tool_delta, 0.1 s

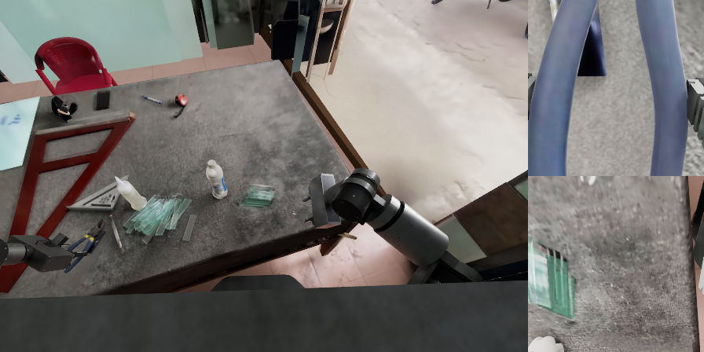R 156 703 331, -27 94 19, 4 21 -98, 64. L -608 773 213, 13 94 31, 92 0 -39, 55. Base. Camera 849, 1 83 55, 100 -2 0

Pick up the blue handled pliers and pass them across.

R495500501500499500499 L518522505499501508459 B500500500
